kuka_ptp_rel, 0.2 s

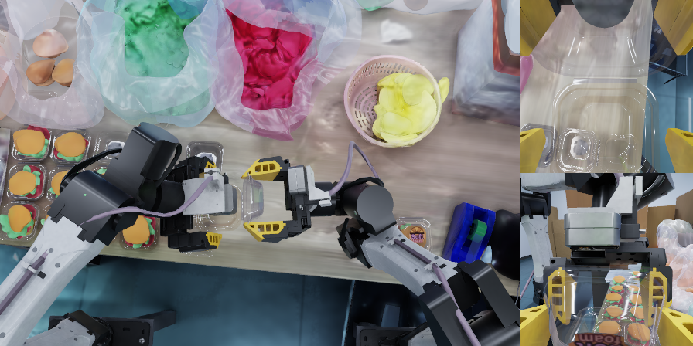R joints 32 97 38 79 -62 19, 242 12 255, -8 98 17, 100 9 -3, 72. L joints -30 82 75 -59 32 48, 236 73 216, 5 -63 -78, -100 -9 1, 90. Camera 107 -8 953, 25 1 -97, 3 -100 0

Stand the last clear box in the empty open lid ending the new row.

R: GRIP(70.2)
L: PTP_REL {A1 0.05, A2 0.05, A3 0.02, A4 -0.03, A5 0.00, A6 0.03}
L: GRIP(90.1)
